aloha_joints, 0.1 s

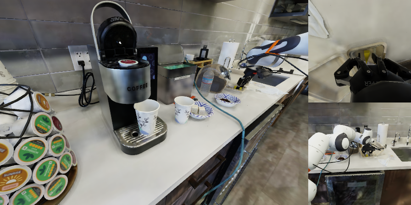R joints -27 57 -10 -59 18 127 -37, 707 -436 24, 21 -2 -98, 7 100 -1, 49. Camera 333 618 379, 72 -49 -50, -55 -84 3
[-0.469, 0.990, -0.178, -1.021, 0.320, 2.220, -0.654, 0.55]

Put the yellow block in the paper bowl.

[-0.471, 0.983, -0.176, -1.029, 0.322, 2.212, -0.657, 0.55]
